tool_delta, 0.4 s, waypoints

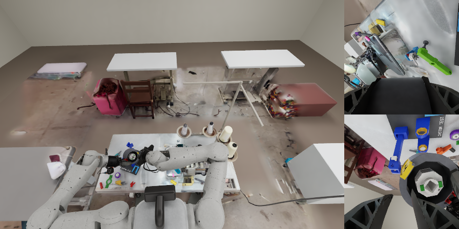R -240 900 447, -61 61 50, -55 13 -83, 29. L -316 978 410, 76 61 20, -62 61 49, 56. Camera 1216, -2 75 66, 100 2 0

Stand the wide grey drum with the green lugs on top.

R502503546498500500499 L500500500500500500487
